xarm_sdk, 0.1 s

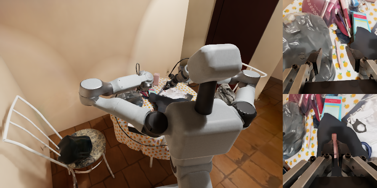R 535 9 131, 43 40 -81, 19 -92 -35, 9. L 531 198 125, 60 0 -80, 6 -100 5, 46. Camera -443 329 821, 80 -11 -59, -13 -99 -1
right.set_servo_cartesian([534.8, 8.9, 130.8, -156.5, -28.2, 0.3])
right.set_gripper_position(73)
left.set_servo_cartesian([530.9, 197.7, 124.6, 176.6, -37.0, 5.7])
left.set_gripper_position(392)

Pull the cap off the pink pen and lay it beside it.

right.set_servo_cartesian([535.0, 20.6, 126.6, -158.1, -28.1, 0.9])
right.set_gripper_position(0)
left.set_servo_cartesian([531.9, 213.6, 132.2, 174.6, -37.5, 8.3])
left.set_gripper_position(504)
